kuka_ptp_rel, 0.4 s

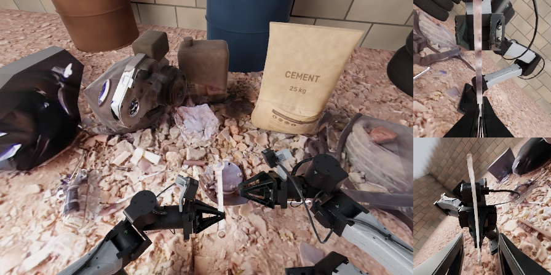R joints 26 54 39 12 -62 40, 177 -57 364, 3 100 -2, 73 -4 -68, 41. L joints -44 54 29 24 46 -41, 132 11 323, 0 -100 -2, -75 -1 66, 5. Camera -51 41 850, 64 -2 -77, -5 -100 -2

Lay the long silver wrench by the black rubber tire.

R: PTP_REL {A1 0.13, A2 0.09, A3 -0.01, A4 0.18, A5 0.47, A6 -0.18}
R: GRIP(41.9)
L: PTP_REL {A1 -0.13, A2 -0.20, A3 -0.52, A4 0.28, A5 0.06, A6 -0.11}
L: GRIP(0.0)
